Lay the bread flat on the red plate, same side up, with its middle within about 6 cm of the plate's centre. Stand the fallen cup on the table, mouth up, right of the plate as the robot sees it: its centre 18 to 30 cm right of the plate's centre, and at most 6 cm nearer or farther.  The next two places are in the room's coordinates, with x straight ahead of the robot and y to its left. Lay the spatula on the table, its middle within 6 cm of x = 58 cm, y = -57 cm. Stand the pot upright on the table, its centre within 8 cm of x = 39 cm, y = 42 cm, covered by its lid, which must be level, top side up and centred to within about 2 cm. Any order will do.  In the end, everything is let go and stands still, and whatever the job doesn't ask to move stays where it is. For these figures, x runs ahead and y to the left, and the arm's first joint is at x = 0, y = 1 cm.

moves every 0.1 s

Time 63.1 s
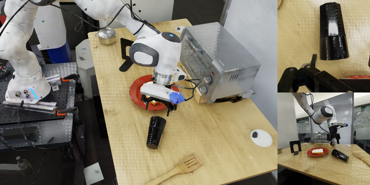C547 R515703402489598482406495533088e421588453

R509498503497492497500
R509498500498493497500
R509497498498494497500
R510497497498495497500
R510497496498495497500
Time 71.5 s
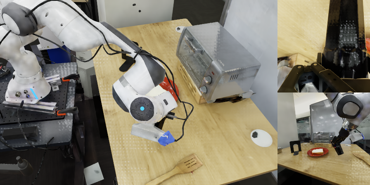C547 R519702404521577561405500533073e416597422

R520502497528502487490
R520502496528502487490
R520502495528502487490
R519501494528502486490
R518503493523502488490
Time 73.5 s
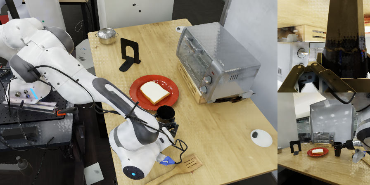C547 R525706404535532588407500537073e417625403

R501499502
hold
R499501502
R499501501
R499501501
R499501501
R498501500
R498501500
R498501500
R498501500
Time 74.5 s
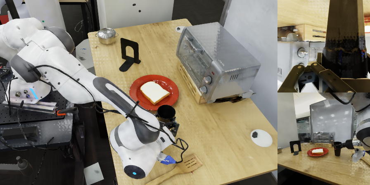C547 R526706404535532588407500537073e417626403

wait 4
R499501500
R499504500
R499506501
R499507501
R500506501500500500515
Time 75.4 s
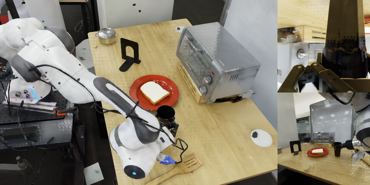C547 R525707404534532588407500536073e417625404

R501505500500500500515
R501504500500501499515
R501504499500501499508
R501504499
R501504499
R502503499
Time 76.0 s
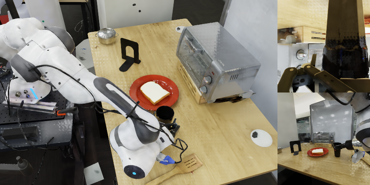C547 R525707405534532588407499536088e417625404

R502503498
R502502498
R502502499
R501501499
R496494487
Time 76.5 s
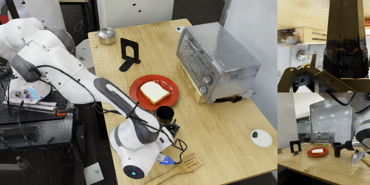C547 R525708404535533588407500537088e417626403

R490488474
R488485470
R484475465
R481468464501497501500
R482458468501496502500
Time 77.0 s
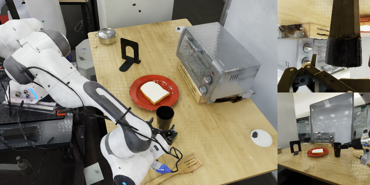C547 R522703394539532587408503540088e414626401

R483451473501496503500
R488463484501496504500
R490477494500496505500
R492489502500496505500
R493495505500496505500
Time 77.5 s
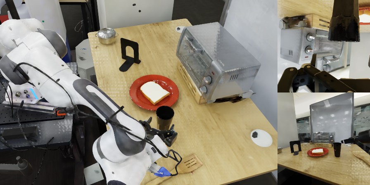C547 R520691385539531587408504540088e411624399

R493496505500496505500
R493496505500496505500
R495496504500497504500
R497497502500498503500
R499498501
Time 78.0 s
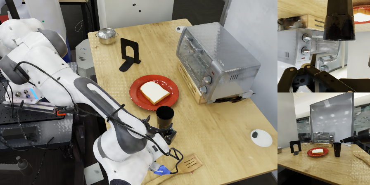C547 R518691387535532588407500537088e412624399

hold
hold
hold
hold
hold
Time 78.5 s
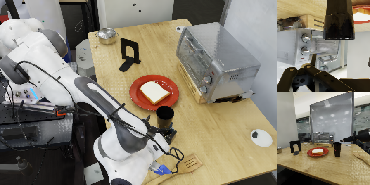C547 R518690387535532588407500537088e412624399

hold
hold
hold
hold
hold
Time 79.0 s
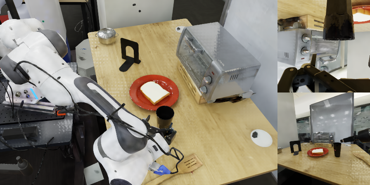C547 R518690387535532588407500537088e412624399

hold
hold
hold
hold
hold
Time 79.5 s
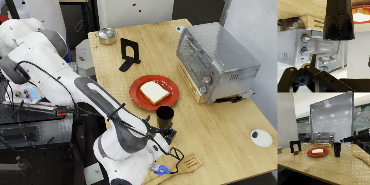C547 R518690387535532588407500537088e412624399

done
